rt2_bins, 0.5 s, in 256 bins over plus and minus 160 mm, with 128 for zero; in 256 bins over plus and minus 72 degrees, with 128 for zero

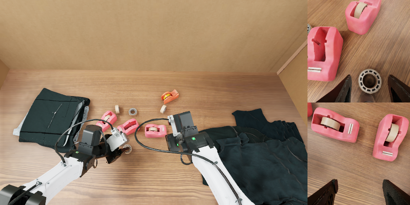R 325 -152 129, 37 12 -92, 29 -96 -1, 57. L 318 68 69, 37 -63 -68, -86 -51 1, 45. Camera 68 -48 889, 49 -1 -87, 0 -100 2

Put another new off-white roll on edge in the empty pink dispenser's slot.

0 128 128 128 128 128 128 95 192 149 148 137 146 178 178
